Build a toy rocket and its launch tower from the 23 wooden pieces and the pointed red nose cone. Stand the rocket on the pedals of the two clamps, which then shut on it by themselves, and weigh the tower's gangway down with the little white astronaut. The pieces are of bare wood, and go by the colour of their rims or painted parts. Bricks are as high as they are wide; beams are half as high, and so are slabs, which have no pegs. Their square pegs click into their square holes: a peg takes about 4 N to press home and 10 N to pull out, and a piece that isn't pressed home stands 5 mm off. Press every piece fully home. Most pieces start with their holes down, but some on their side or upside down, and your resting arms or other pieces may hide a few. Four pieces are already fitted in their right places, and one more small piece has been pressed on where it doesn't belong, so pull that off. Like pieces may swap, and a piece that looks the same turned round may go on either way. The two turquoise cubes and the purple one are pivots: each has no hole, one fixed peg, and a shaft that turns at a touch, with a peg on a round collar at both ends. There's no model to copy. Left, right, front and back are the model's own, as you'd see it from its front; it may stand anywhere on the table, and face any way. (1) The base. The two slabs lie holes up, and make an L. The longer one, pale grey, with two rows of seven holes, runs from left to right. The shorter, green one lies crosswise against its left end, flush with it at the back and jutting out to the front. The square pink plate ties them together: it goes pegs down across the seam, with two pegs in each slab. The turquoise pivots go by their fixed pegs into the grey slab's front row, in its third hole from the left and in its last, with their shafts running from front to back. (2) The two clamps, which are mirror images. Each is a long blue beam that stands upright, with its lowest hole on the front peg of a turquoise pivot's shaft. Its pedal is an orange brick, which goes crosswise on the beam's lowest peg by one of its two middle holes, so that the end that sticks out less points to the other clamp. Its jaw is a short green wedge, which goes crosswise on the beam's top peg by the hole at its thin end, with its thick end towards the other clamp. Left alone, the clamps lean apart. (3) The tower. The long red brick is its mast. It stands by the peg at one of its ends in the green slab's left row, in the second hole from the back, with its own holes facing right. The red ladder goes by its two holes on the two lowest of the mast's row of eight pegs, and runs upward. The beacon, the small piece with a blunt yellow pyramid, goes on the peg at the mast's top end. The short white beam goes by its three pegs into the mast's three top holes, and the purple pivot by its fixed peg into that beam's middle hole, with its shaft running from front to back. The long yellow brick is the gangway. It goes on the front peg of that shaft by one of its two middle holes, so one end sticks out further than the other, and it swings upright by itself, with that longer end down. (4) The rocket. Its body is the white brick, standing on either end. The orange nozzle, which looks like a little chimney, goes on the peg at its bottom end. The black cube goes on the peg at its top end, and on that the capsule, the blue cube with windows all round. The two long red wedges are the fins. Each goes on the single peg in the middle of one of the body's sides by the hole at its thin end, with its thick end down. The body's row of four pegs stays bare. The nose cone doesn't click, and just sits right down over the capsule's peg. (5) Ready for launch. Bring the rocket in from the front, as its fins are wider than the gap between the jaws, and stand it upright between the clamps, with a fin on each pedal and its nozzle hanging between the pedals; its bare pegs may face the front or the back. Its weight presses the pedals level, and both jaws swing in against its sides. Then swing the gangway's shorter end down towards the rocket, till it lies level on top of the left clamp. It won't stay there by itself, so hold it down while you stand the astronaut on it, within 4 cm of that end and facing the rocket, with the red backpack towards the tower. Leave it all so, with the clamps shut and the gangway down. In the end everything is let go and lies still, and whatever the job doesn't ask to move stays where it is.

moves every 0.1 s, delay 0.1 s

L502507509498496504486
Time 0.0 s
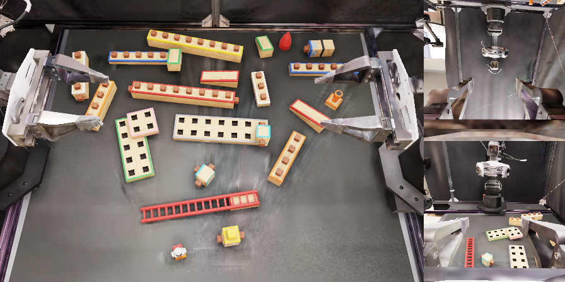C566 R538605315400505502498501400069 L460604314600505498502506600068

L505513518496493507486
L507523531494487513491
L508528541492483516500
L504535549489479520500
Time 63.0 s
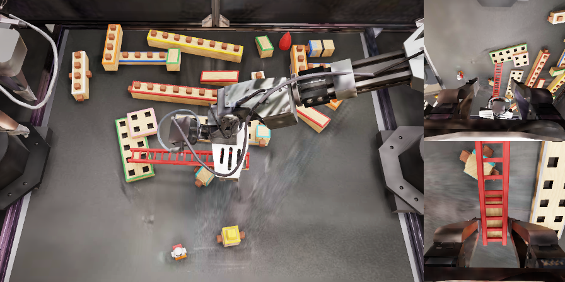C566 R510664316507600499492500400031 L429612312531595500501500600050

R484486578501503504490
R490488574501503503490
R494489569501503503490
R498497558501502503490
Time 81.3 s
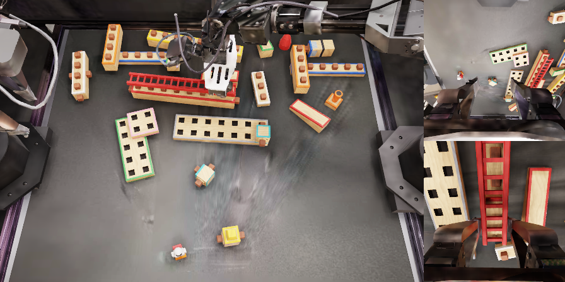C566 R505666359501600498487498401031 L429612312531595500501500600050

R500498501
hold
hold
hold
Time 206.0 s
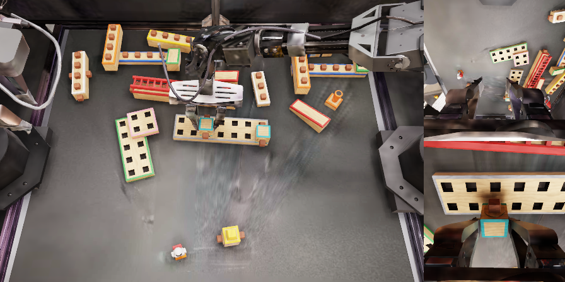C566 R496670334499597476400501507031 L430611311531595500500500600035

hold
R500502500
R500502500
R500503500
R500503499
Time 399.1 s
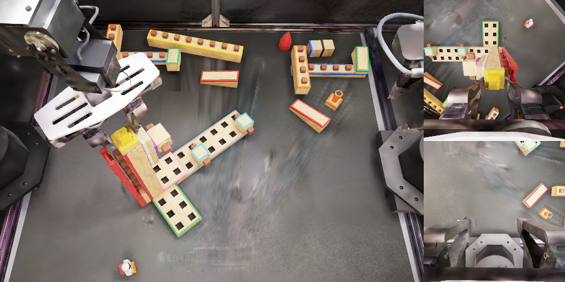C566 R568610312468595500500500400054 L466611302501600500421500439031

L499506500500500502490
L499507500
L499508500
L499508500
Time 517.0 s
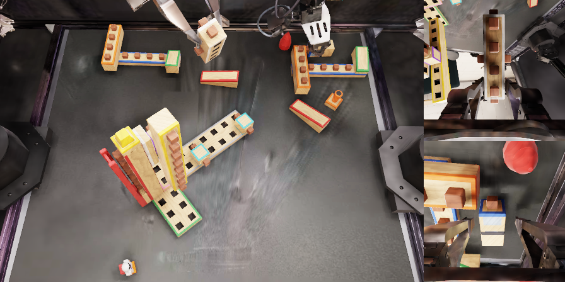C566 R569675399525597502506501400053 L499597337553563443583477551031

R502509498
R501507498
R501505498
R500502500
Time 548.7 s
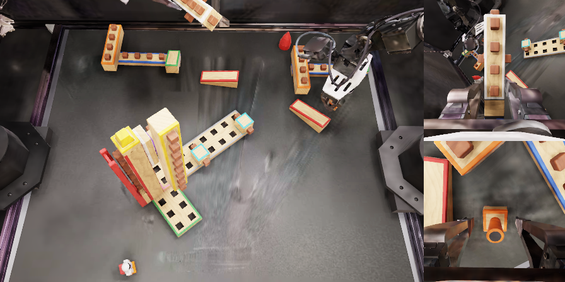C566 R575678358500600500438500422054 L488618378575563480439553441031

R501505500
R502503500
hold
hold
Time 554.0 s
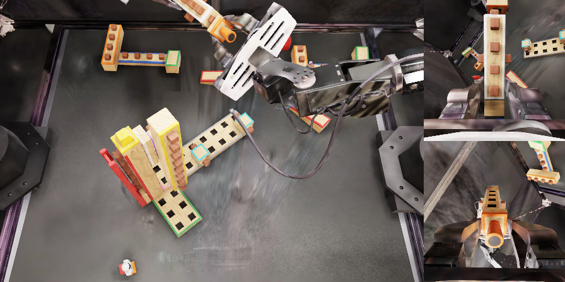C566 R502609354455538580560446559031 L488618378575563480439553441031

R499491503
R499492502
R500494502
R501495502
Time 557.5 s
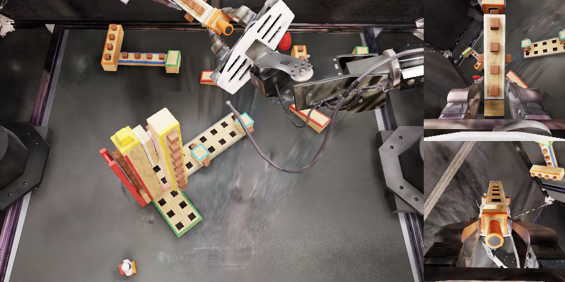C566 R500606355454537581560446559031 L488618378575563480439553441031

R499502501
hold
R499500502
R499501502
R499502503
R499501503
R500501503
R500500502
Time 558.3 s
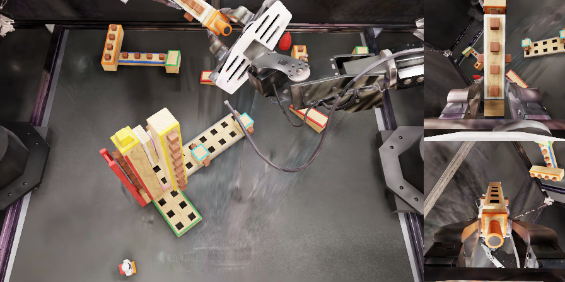C566 R500607356454537581560445559031 L487618378575563480439553441031

hold
hold
R500500502499501499490 L502499497
R501501504498502497490 L503499494499502500490
R501502505498502496490 L504498494
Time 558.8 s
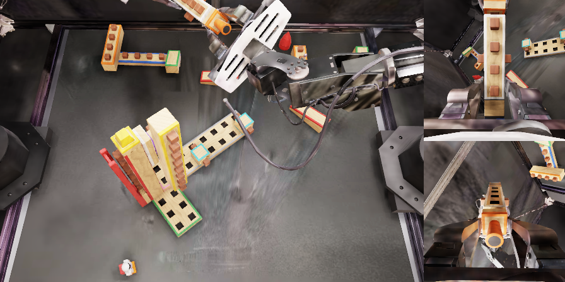C566 R500607357455538581560445559031 L488618378575563480439553441031

R501501506499501497490 L505498493
R502503507 L506497491500503499490
R502503508501501498490 L507496489500503499490
R503504510 L508495487500504499490
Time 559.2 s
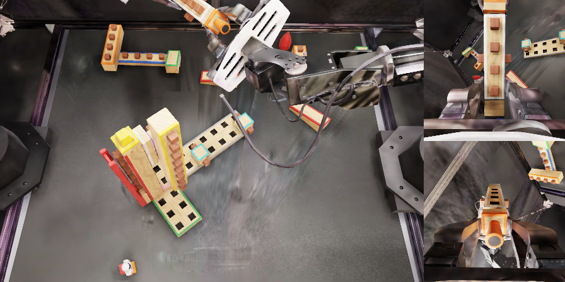C566 R499607357456540580559445559031 L487618378575563480439553441031

R503504512501502498490 L509494485499504498490
R503504513500503498490 L510494484499504498490
R503505514500503498490 L512493482499505498490
R504506516500503498490 L513493478499506498490
R504506517501503498490 L514493477499506498490
R505507518501503497490 L515491475499506498490
R505507518500503497490 L517490472498507497490
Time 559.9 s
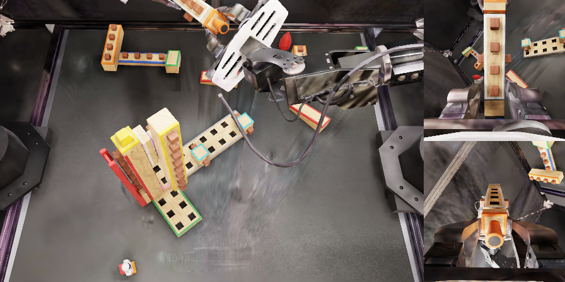C566 R499607357456540581559445559031 L487618378575564480439553441031

R506507519500504497490 L517489471498507497490
R507508520500504497490 L519489468498508497490
R507509522501505497490 L520488467498508497490
R508509523501505497490 L521488466498509497490
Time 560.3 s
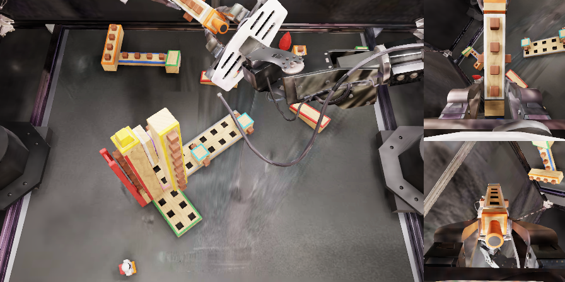C566 R499607357456540581559445559031 L487618378575564480439553441031

R509509523500505497490 L522487463498509496490
R500500500500500500490 L500500500500500500490
L500500500
L502499496
R501500502 L502499497
L502499497
R500500500 L501500499
hold
R500500500 L501500499
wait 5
R500499499 L499502501500500500490
R500498496 L498503504500499501490
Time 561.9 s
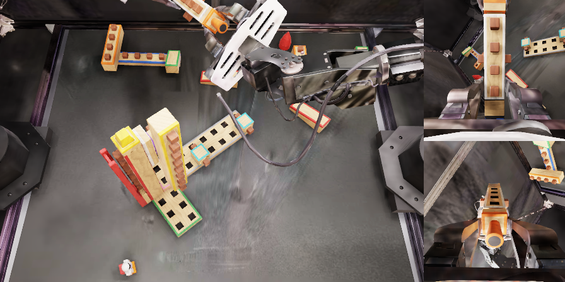C566 R498607357456539581559445559031 L487618379575564480439553442031

R500498495500499501490 L497503506
R500499493 L497504507500498501490
R499497492 L496505509
R500497491 L495506510
R500497491 L495505509
R499498492 L495505509
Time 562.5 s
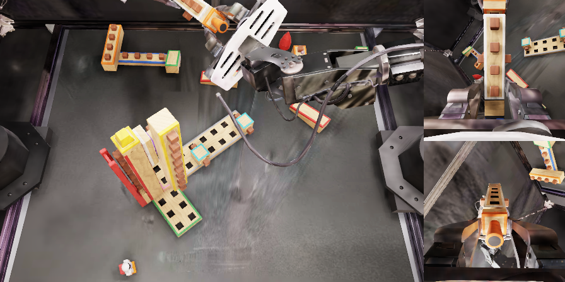C566 R499607357456539581559445559031 L487618379575563480439553441031

R499498493 L495505509
R499498493 L495505509
R500497493 L495505509
R499497493 L497504507
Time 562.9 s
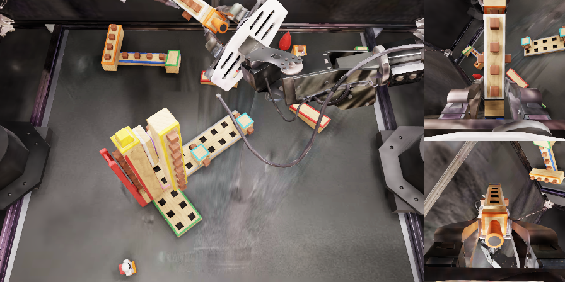C566 R499607357456539581559445559031 L486618380575564480439553441031

R500498495 L499502504
R501498498
R501498499
R501498499
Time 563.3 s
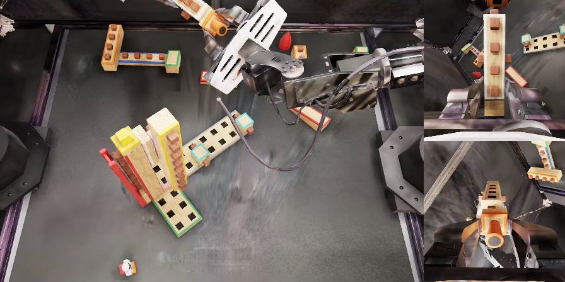C566 R498607355455539581559445559031 L486619381574564481439553441031

hold
hold
hold
hold
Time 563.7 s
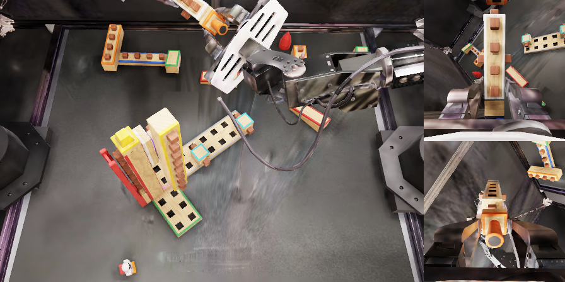C566 R498606355455539580559446559031 L486619381574564481439553441031

hold
R501501501
R503500502500499499490
R504501502
R504500502501499498490
R504502502
R504502503
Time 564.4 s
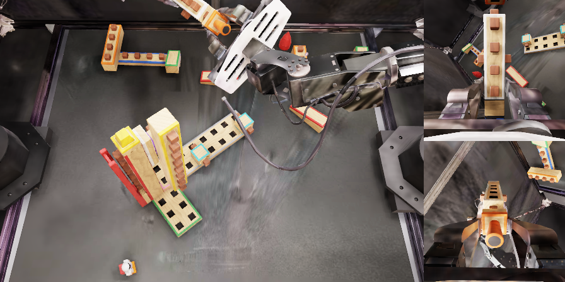C566 R500606355455539580558445560031 L486619381574564481439553441031

R503501503
R501500503
R499501504
R498502506
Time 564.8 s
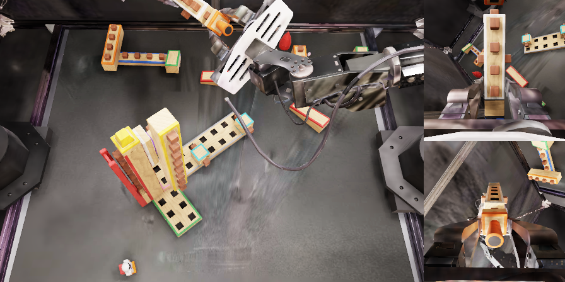C566 R500607355455539580558444560031 L486619381574564481439553441031

R498502508
R497503509
R498503508
R499504506
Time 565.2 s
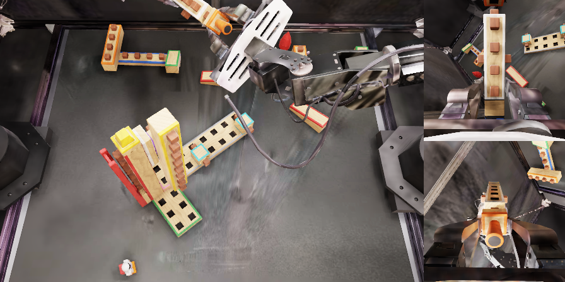C566 R500606356454539580558445560031 L486619381574564481439553441031

R498504505
R498503505
R498503505
R498504504
R498502502
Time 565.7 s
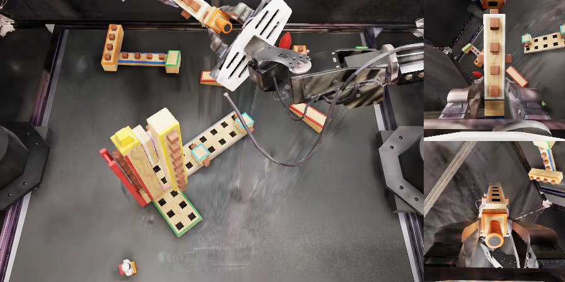C566 R500607357455539580558444560031 L486619381574564481439553441031

hold
hold
hold
hold
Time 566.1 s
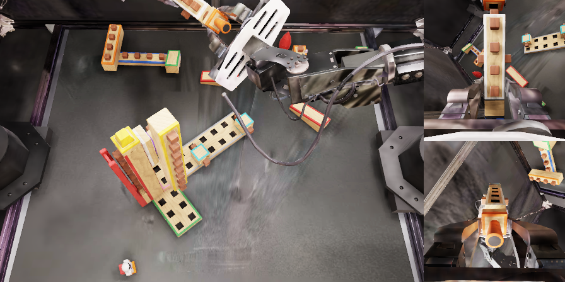C566 R500607357455539580557444560031 L486619381574564481439553441031

hold
hold
hold
R499500500
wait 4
R499500501
hold
R499501501
hold
R499502501
R499500502
R499500502
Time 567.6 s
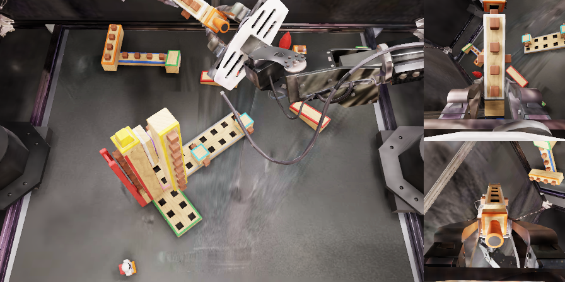C566 R499607358455539580557444560031 L486619381574564481439553441031

hold
R500500501
R499500501
R499500501
R500501502
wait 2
R499501501
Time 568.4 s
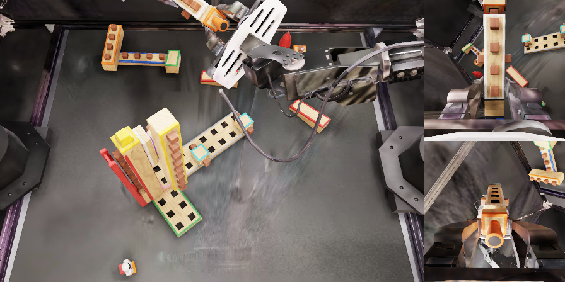C566 R498608359455539580557444560031 L486619381574564481439553441031

hold
R499501502
hold
R499501501
R500499502
R500500502
R499501502
R499500502
R499500502
R499501502
R499500502
R499501502 L501501497
R499501501
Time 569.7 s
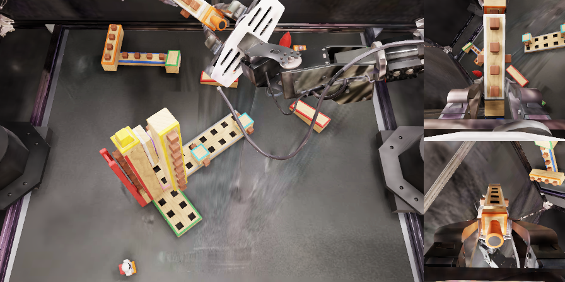C566 R498608360455539580557444560031 L485619382574564481440553440031

R499501502
L501500498
L501500498
L501500497
L501500498
L501500498
R500500500 L501500498
L501500498
hold
L501501498
R500501503500501498490 L502499496
R501500504500501496490 L504498493
R501502505500501495490 L504498492500502500490
R502503506499501497490 L506496489
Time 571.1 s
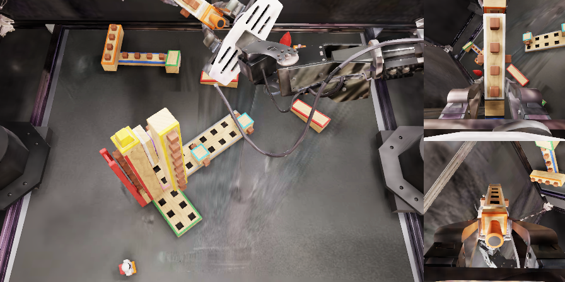C566 R497608361456541580557443559031 L485619382575564483440553440031

R503504507497502499490 L507495486499503499490
R503504508497502500490 L509494484499504499490
R503505510499503498490 L510493482499505498490
R504505512501504496490 L511493481499505498490
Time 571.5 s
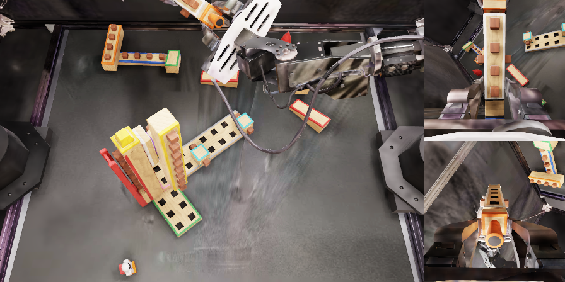C566 R497608361457542580557444560031 L485619382574564482440553440031

R504506512503504495490 L512492479499505498490
R506507514502503497490 L513490477499506498490
R507509514502503499490 L515491473498507498490
R507510516501503501490 L516490471498508497490
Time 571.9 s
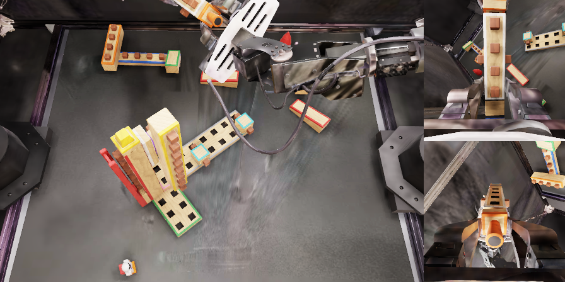C566 R496608361458541581557443559031 L485619382574565482440553440031

R508510518500502498490 L517489470499508497490
R510511519499501495490 L518488468499508497490
R511511521499502494490 L519487467498508497490
R511511522499504495490 L521486465498509497490
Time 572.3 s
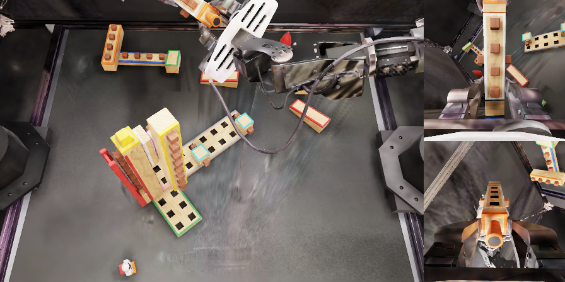C566 R496608362456540580557444560031 L485619382574564482439553441031

R511512522499507496490 L521486462498509497490
R511513524498509496490 L523485462498510496490
R500500500500500500490 L500500500500500500490
R500500500500500500490 L500500500
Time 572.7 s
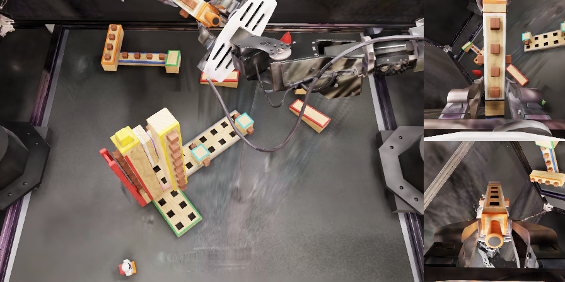C566 R495608362457541580557444560031 L485620382574565482439553441031

R502499502 L502498497
R503500502 L502499497
R502501501 L501499498
R503500501 L501499498
R502499501 L501499499
R502499500 L501500499
hold
R502500500
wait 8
R501499499 L498500503501499500490
R500497497500499501490 L497502506
R500497497 L497501506
R500497495 L495503508501498501490
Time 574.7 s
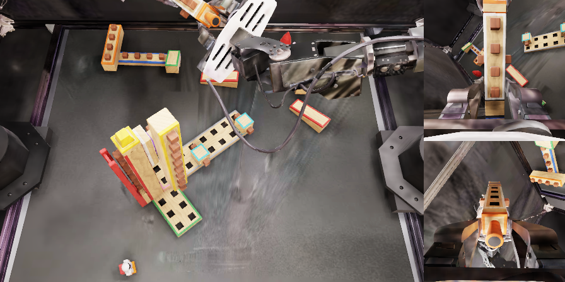C566 R496608361457541580557444560031 L485620382574564481439553441031

R500496494 L494503511501497501490
R500495494 L493504511500497501490
R499495491500498501490 L492504513501497501490
R499494490 L491506515501496502490
R498493490500497502490 L491505516501496502490
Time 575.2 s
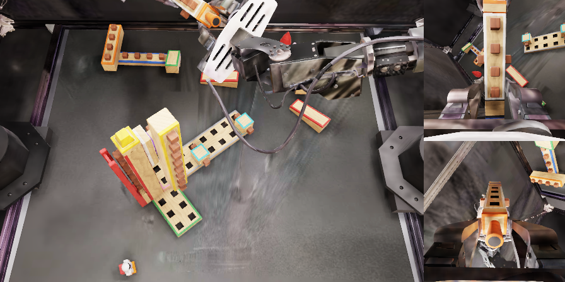C566 R496608361457542580557444559031 L486620382574564481439553441031

R499494491 L491505515501496502490
R499494492 L491505515502496502490
R499494492 L491505514502496502490
R499494491 L491504514502496501490
R499494491 L491505514501496502490
R499494491 L491504513501497502490
R500500500500500500490 L500500500500500500490
R500500500
hold
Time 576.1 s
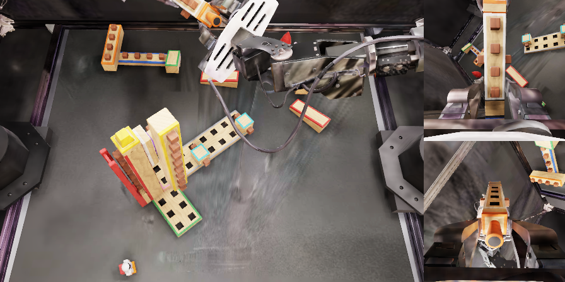C566 R496608361457541580557444560031 L486620382574564481439552440031

hold
R500500498500500500524
R500500499500500500524 L498501501
R500499499500500500520
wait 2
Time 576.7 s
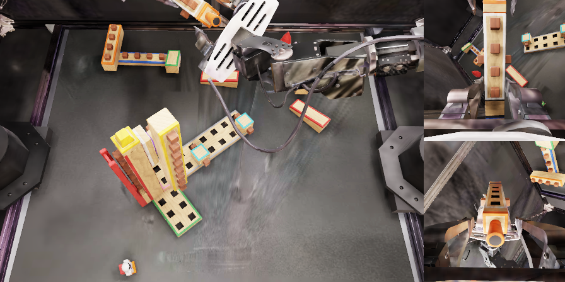C566 R496608361457541580558444560054 L486620382574564481439552440031

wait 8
R504496491
R509491482499501501500
R515492475493506505500 L490496500
R519498473488511508500 L478491502
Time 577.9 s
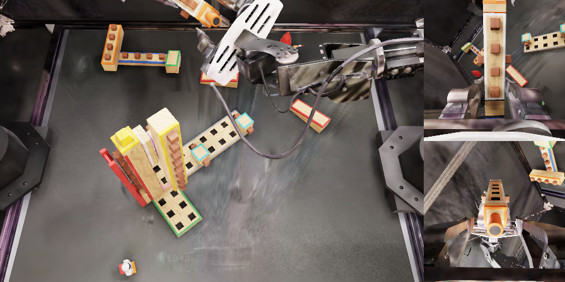C566 R498606357458542580559445560054 L485620382574564481439552440031

R514514490481519513500 L463483498502501500490
R506525506477524516500 L453476494504503500490
R499535518476528517500 L459473472513510501490
R498542524476530516500 L469472452522517502490
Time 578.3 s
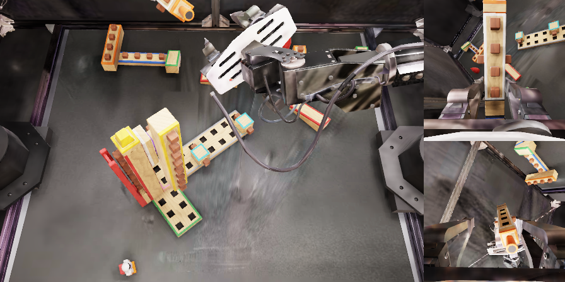C566 R502609353467553578579471554054 L473615381574565482438555444031

R498543524477532516500 L485476438529523502490
R498543522477532516500 L494481434531526502490
R498543521478533515500 L495486436532527501490
R498543520479534515500 L493488441533526500490
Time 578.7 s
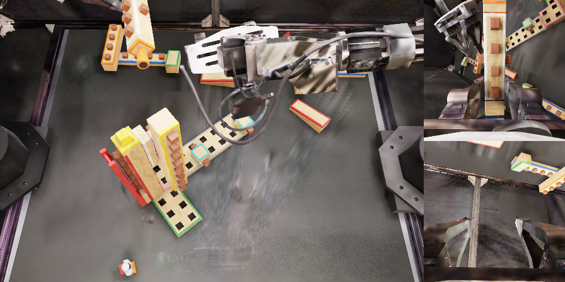C566 R501622359482569570597501524054 L465605361569571487428567484031

R499543518479535515500 L488490446533525499490
R499542517480535515500 L486491449533525498490
R499540517481536515500 L483492453533525497490
R498540516481537514500 L481494456534525497490
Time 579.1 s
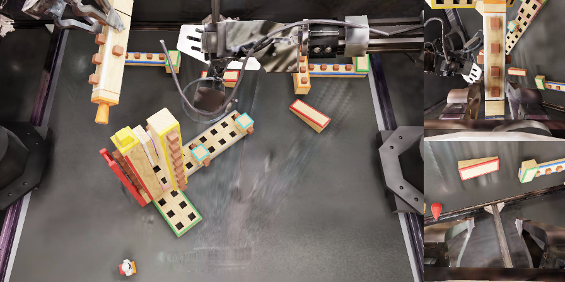C566 R501636364494582557596521480054 L460600341569572495433566534031

R498539515482537513500 L483498462534524496490
R498538514482538513500 L486501467534524495490
R498537513482538512500 L496506472534524495490
R497536513482538511500 L505509475535523494490
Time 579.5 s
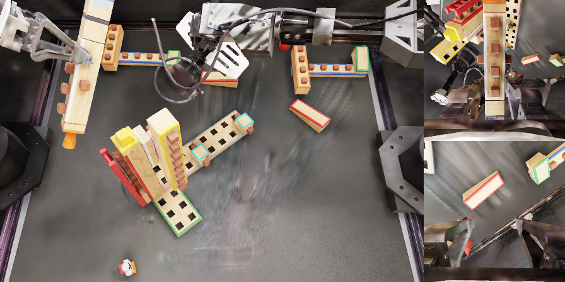C566 R500648368502592540573526436054 L453598327575566503455548575031

R497535512483539510500 L513510476533522493490
R497534512483540510500 L517508475530522491490
R496530511484538509500 L517506476525519492490
R496528512485535507500 L516503478521517492490
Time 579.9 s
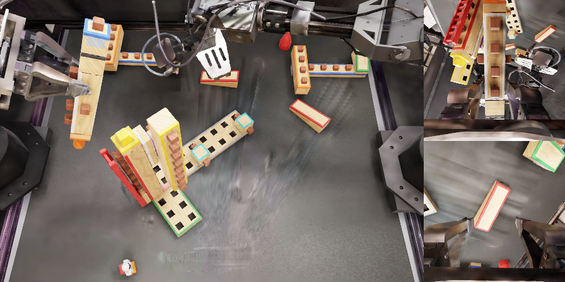C566 R499659372504598520533518407054 L455599318583556504482519597031

R497522511487530506500 L513503480517513494490
R497519508488526505500 L510503484513510496490
R497515507490521504500 L507503489508506498490
R497512506492517503500 L506504495504503500490
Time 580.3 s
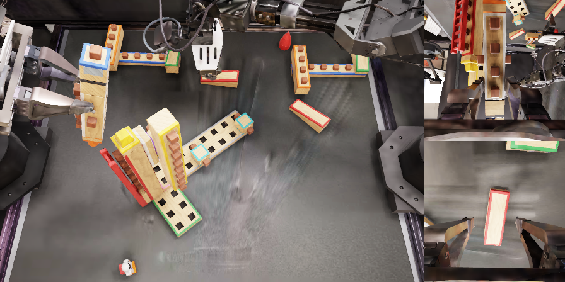C566 R499667374502600505499505400054 L458599312588548501498502600031

R498508504495511502500 L505504499
R499504504498506501500 L505504499
R499501503499504501500 L505503499
R499502502499503501500 L505505499
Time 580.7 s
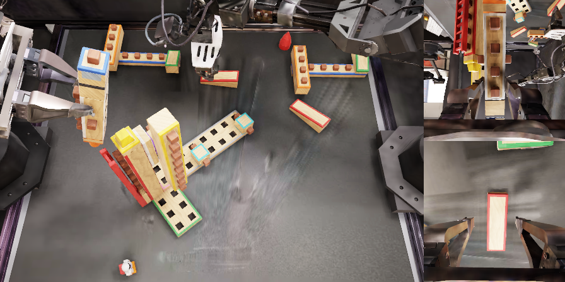C566 R498669375501600500489501401054 L458599311588547500500501600031

R500502503499503501500 L504503499
R499502503499503501500 L503502499
R500502503 L502501499
R499500503
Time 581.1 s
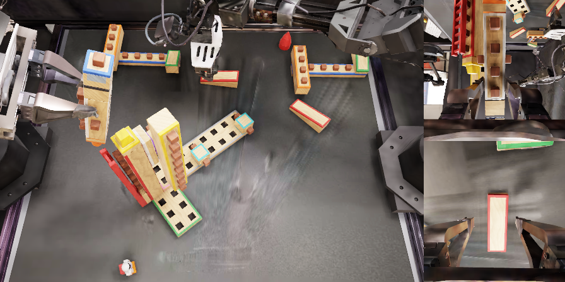C566 R498669375501600500487500401054 L459600311588548501499499600031

hold
hold
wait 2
R500508500500500500510
R500514500500499500510
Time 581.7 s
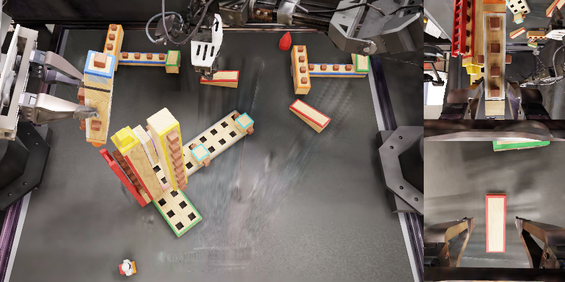C566 R498669376500600500486500401056 L459600311588548501499499600031

R501517501500499500505
R504518498
R504516498
R505515499
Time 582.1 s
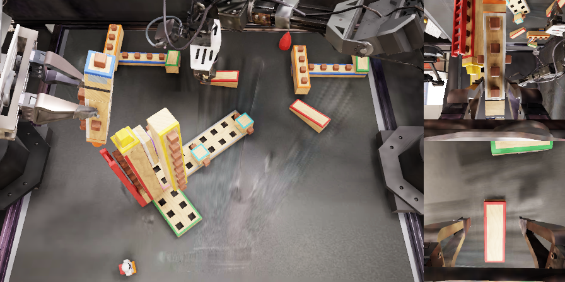C566 R497673376499600500486500401063 L459600311588548501499499600031

R504514498
R504513498
R505513498
R505512499
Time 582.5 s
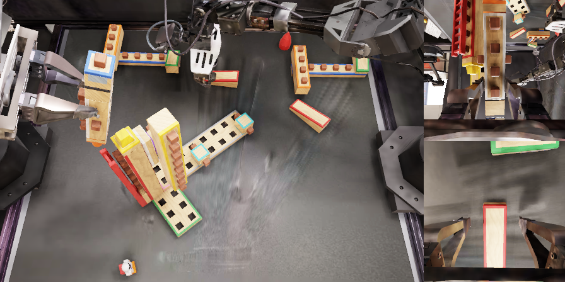C566 R497676376499600500486500401063 L459600311588548501499499600031

R505509499
R505506498
R505505498
R504504498
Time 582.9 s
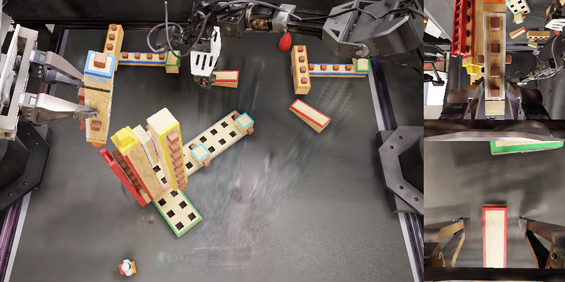C566 R497678376499600500486500401063 L459600311588548501499499600031

R505505498
R504503499
R503502499
hold
